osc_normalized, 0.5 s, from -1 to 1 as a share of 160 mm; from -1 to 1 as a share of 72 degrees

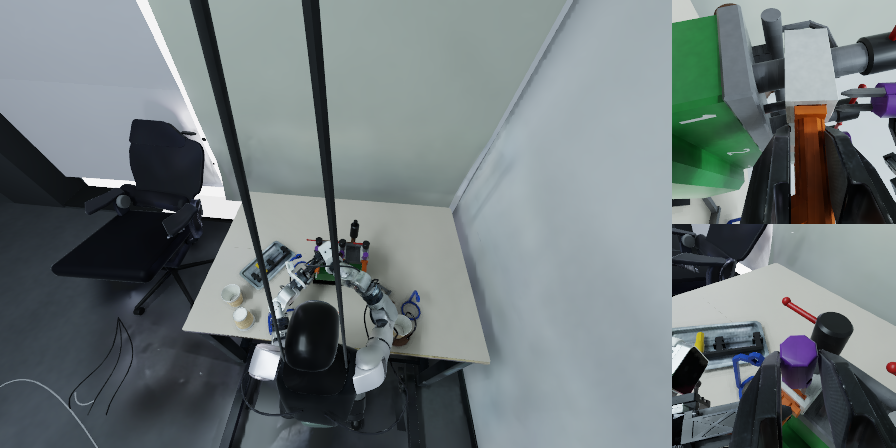R 376 46 255, 72 63 -29, 68 -72 13, 20. L 373 51 186, 81 -57 17, -23 -4 97, 17. Camera -124 -46 1026, 63 4 -77, 9 -100 2

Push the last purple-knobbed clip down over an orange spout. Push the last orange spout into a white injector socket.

[0.018, -0.006, -0.077, -0.001, 0.003, -0.002, 1.00, -0.006, -0.009, -0.005, 0.001, 0.001, -0.006, 1.00]
